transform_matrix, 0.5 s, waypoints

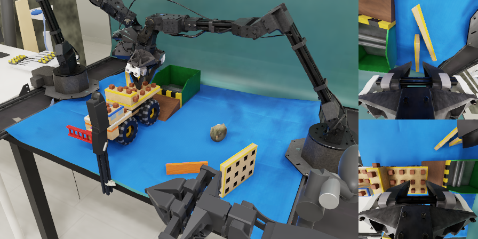R -26 107 137, 0 27 -96, 100 1 0, 45. L 171 264 98, 26 7 -96, -26 97 0, 33. Camera -777 -448 546, 75 42 -51, 49 -87 0
right matrix: -0.009 1.000 -0.001 -0.026 0.961 0.009 0.275 0.107 0.275 0.002 -0.961 0.137; gripper: 0.045
left matrix: -0.932 -0.256 0.255 0.171 -0.246 0.967 0.072 0.264 -0.265 0.004 -0.964 0.098; gripper: 0.033

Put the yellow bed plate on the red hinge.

right matrix: -0.009 1.000 -0.003 -0.024 0.966 0.010 0.260 0.107 0.260 0.000 -0.966 0.139; gripper: 0.000
left matrix: -0.932 -0.257 0.256 0.171 -0.246 0.967 0.072 0.264 -0.266 0.004 -0.964 0.098; gripper: 0.032
